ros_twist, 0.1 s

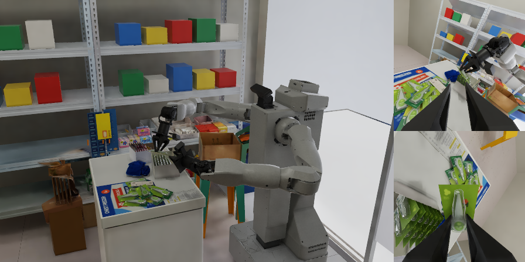R 732 23 186, 39 34 -86, 67 53 51, 29. L 702 203 230, 42 -91 1, -83 -38 40, 29. Base. Camera 1106 1663 904, -32 -88 -34, -94 34 0

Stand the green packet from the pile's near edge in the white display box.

right_twist: {linear: {x: 0.043, y: -0.097, z: 0.028}, angular: {x: 0.44, y: -0.17, z: -0.52}}
right_gripper: {position: 0.000}
left_twist: {linear: {x: 0.023, y: -0.027, z: -0.005}, angular: {x: 0.02, y: 0.08, z: 0.17}}
left_gripper: {position: 0.030}
cmd_vel: {linear: {x: 0.000, y: 0.000}, angular: {z: 0.00}}
